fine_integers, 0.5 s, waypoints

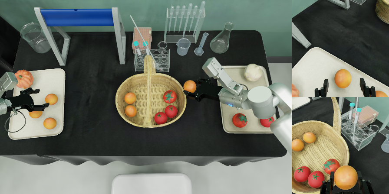R 468 -148 136, 45 64 -62, 82 -58 0, 49. L 434 436 80, 47 -54 -70, -76 -65 0, 69. Camera 153 -1 857, 35 3 -93, 3 -100 -2
46776,-14767,13585,-22351,-11551,-10785,4861,43380,43580,7989,23978,-10957,10037,6919

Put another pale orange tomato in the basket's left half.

46784,-14791,13595,-22352,-11550,-10792,704,43176,44157,7665,24014,-10931,9965,7060
